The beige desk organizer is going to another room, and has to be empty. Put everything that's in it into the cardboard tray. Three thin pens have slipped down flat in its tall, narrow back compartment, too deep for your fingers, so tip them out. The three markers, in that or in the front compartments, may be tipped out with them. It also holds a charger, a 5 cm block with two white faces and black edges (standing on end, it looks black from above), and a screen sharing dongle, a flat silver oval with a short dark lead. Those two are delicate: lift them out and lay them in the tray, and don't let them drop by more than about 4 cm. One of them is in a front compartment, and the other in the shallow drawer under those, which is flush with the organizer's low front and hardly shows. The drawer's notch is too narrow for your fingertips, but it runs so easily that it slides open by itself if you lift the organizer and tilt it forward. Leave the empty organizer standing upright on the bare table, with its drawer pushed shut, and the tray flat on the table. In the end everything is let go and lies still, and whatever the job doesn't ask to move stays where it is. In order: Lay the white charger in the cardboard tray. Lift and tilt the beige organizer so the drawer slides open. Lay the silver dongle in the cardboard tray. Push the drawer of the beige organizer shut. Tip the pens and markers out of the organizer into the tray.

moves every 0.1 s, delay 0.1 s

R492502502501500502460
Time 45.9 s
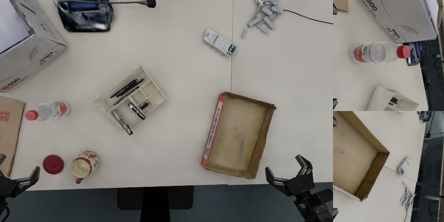C597 R607671192471560574593501535107e573651084 L390672195529561574593501463107e411641078

R484503504501500504460
R465506509503499508460e490498494
R451509513504499511477e486497491
R442514511503498513490
R439513512504498514500
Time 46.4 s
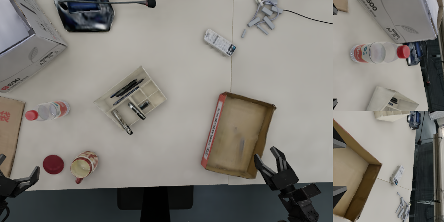C597 R592674196464553577593511536057e568651082 L390672195529561574593501463107e411641078

R438511514504497512500e483498494
R438511514503497511500e492495492
R437512511501496508500
R436511511500495506500
R436509512499494503500e508501502
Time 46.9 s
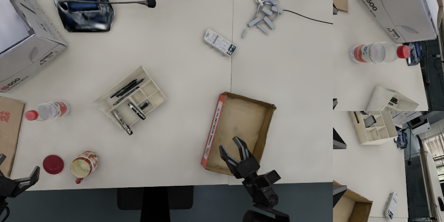C597 R561681203452542577588525541056e561652081 L390672195529561574593501463107e411641078

R437508513498494501500e517503506
R435508510496492498500
R435506512496491496500
R435503513497491495500e518519534
R436503513497491494500e516521543
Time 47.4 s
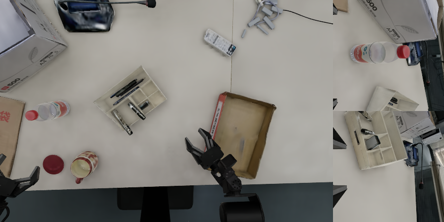C597 R529686209446549568584525548056e564656088 L390672195529561574593501463107e411641078

R438503511496490493500
R440502513497491494500
R456499511499494496500
R471499507499496498500
R487500503e504504516
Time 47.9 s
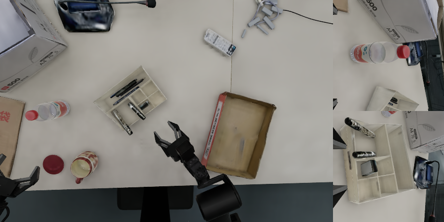C597 R503689214444559558580520557056e565665108 L390672195529561574593501463107e411641078

R496499502e507501508
R502500502
hold
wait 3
R497501505501500498500
R493502510503499495500
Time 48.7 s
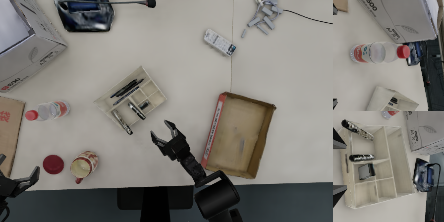C597 R501689215444560557579519558056e565666112 L390672195529561574593501463107e411641078

R482503520506497491500
R476506529509496488500
R473512530507497491500e499503541
R474519529504498495500e496501537
R481519523501499497500
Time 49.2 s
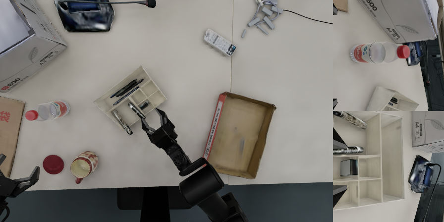C597 R492694227451561562579501561056e564667126 L390672195529561574593501463107e411641078

R485514517
R490508511
R494506507e506498511
R497503503e508498508
R501500502
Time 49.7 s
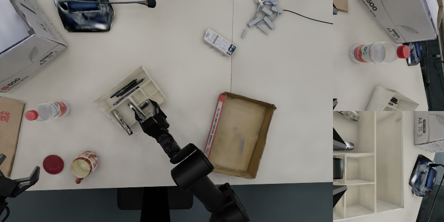C597 R486700234452562562579500561056e562667134 L390672195529561574593501463107e411641078

hold
hold
R499500499501499501468
R499500499501499501468
R500501498499500500479
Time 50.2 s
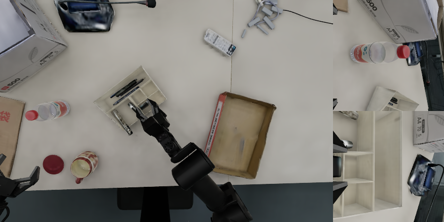C597 R486699234451561562579499562039e563667135 L390672195529561574593501463107e411641078

R499501498499500500492
R499501499500500500492
R500501499500500500492
hold
hold
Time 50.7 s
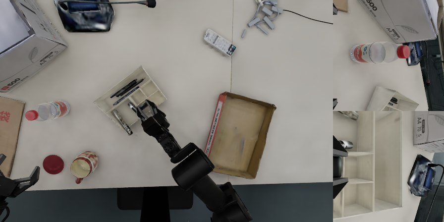C597 R486699234451561562579500562033e563667135 L390672195529561574593501463107e411641078

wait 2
R500494500
R500488500
R501470502
R501453504502499500490e501497519
R519453508507490499490e538489526
R540463510511481496490
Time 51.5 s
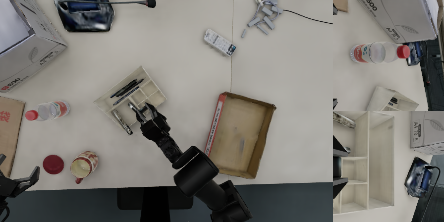C597 R487689232449562559576500565033e567665139 L390672195529561574593501463107e411641078

R558480511513477493490
R558487509514474493490
R565498506510476488490
R568500505507477485490
R568501503502481480490
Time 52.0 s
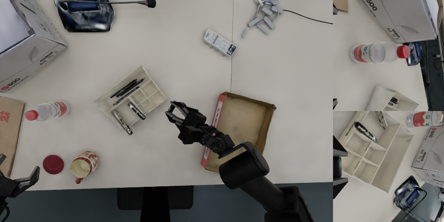C597 R515682233433561542538479590033e604646145 L390672195529561574593501463107e411641078

R568503501498485476490e527462508
R560501498494489475490e516470512
R556503498492493473490
R553502497492494472490
R551502496492494473490
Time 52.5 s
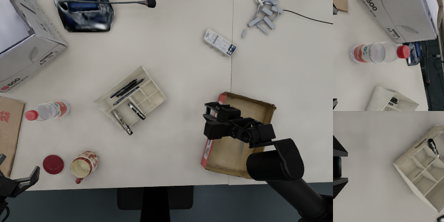C597 R548687230461590519506481598033e617628150 L390672195529561574593501463107e411641078

R552503496491495473490
R553504496491495472490
R541519498493496478490
R529534499495497484490
R513543498497498492490
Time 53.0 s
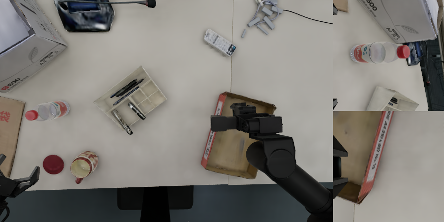C597 R574694227505600502493498600033e617622157 L390672195529561574593501463107e411641078

R502543500e489522499
R499534500e490520497
R498525499
R498513502
R498507502
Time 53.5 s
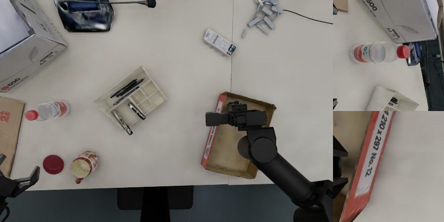C597 R577711226509600500492500600033e613629158 L390672195529561574593501463107e411641078

R498503502
R498500502
R498499502
R498499502
R498499502
R498499502
R498499502
R499499502
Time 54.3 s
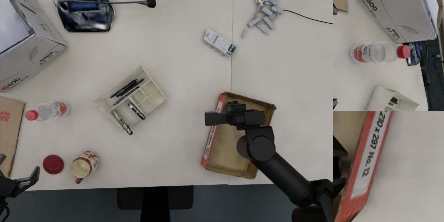C597 R576713226509600501492500600033e612630158 L390672195529561574593501463107e411641078

hold
hold
hold
R500499501500500500518
R500498500500500500518
R500492500500500500513
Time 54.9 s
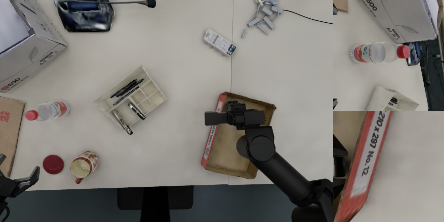C597 R576713227509600501492500600041e613630158 L390672195529561574593501463107e411641078

R500485500
R499468499501500502500
R498455498501500503500
R487459487503501514500
R474469476504502525500
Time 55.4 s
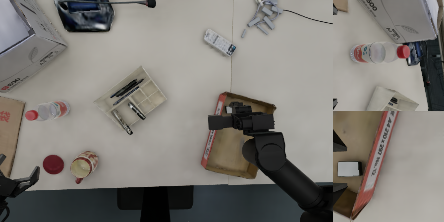C597 R574699225502600502492498600049e617624155 L390672195529561574593501463107e411641078

R473482467503503527500
R472488466504503528500
R468493467503506527500
R464495470502509526500e510476475
R453499477501514523500e502499484
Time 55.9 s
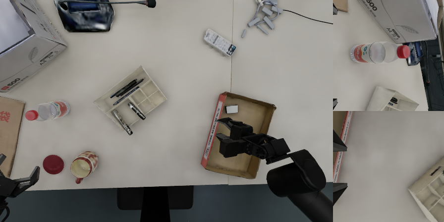C597 R556689212453587513504487599049e626612139 L390672195529561574593501463107e411641078

R446503485499520519500
R438504493497523516500
R436504500496525513500
R433502504496526512500
R432501505496526512500
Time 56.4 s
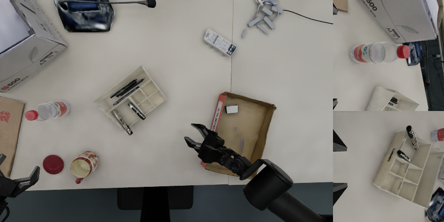C597 R527690210440571537548495587049e619628134 L390672195529561574593501463107e411641078

R434501505496524513500e432576485
R437503503496523513500e423566479
R455503502496518509500
R470504498496511506500
R487503499498505503500
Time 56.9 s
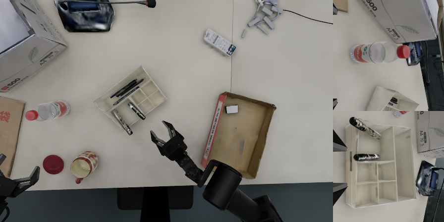C597 R500691214447562558578510561049e590659128 L390672195529561574593501463107e411641078

R495503496
R500501498
R500501498
R500501498
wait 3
R496501504501499499477
R492501508501499498477
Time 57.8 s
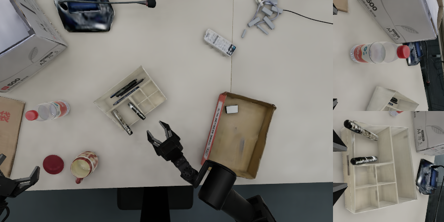C597 R497692214448562558580512559045e586661128 L390672195529561574593501463107e411641078

R482501519503498497485
R475502527504498497500
R469502531505497496500
R468502533505497496500
R469508532504497497500
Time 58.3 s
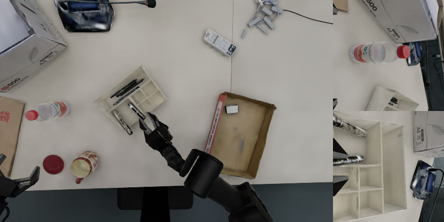C597 R487694225449562560578504562027e577663139 L390672195529561574593501463107e411641078

R472515531503498498500
R479517525
R484516520
R490511513
R493506508
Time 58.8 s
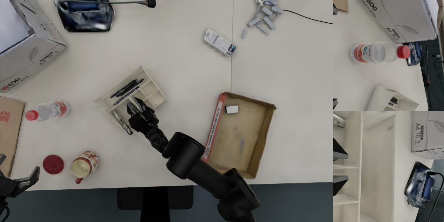C597 R476701237450562560577500564027e567663150 L390672195529561574593501463107e411641078

R497502504
R499499502
R499499502e502498505
R499499501
R500499502
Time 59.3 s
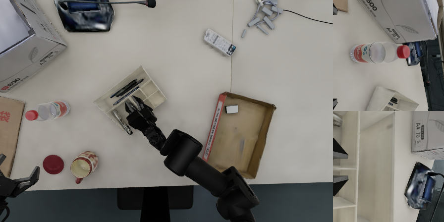C597 R474702238449562560577500564027e566663152 L390672195529561574593501463107e411641078

hold
hold
hold
hold
hold
R500500500500501500473
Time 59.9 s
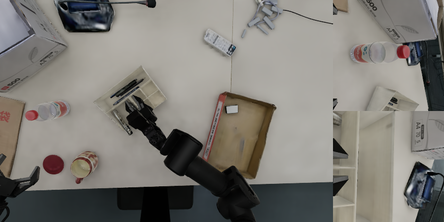C597 R474702239450562561577500564027e566663152 L390672195529561574593501463107e411641078

R500500500500500500473
R500500499499500500485
hold
hold
hold
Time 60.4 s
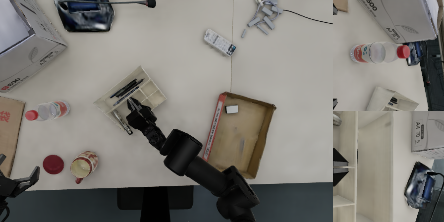C597 R474702238450562560577500564003e566663153 L390672195529561574593501463107e411641078

hold
hold
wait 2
R500495500501500501498
R500490500
R504478501506502503498
